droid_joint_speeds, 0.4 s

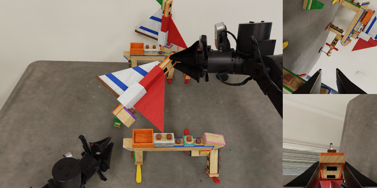R joints 12 95 105 -36 -55 50, 397 -76 391, 32 91 -27, 16 -33 -93, 31. L joints -39 64 13 38 -9 -119, 281 112 141, 85 -47 -25, 42 29 86, 21. Camera 6 11 716, 65 0 -76, 2 -100 1

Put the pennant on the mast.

[0.00, 0.00, 0.00, 0.00, 0.00, 0.00, 1.00, 0.36, 0.23, 0.54, -0.69, 0.09, 0.02, 0.78]
